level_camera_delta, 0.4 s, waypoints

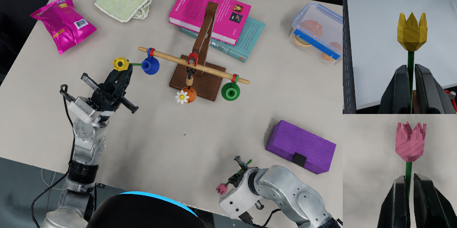R 155 643 73, -27 95 14, -62 -28 73, 5. L -81 390 248, 56 -72 41, 75 22 -63, 5. Camera 693, 0 93 37, 100 0 0

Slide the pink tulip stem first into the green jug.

R476460515509512526498 L500500500500500500498
